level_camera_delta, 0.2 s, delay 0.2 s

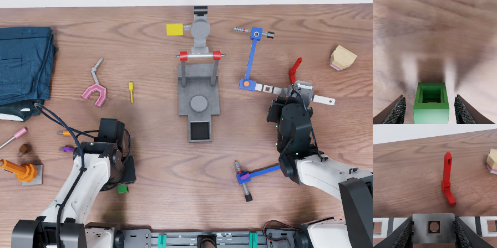R 280 784 366, 21 36 91, 97 0 -22, 34. L -184 870 150, -1 100 -1, 98 1 18, 42. Camera 891, 0 94 33, 100 0 0

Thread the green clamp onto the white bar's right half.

R499501500500500500466 L500502499500499500501
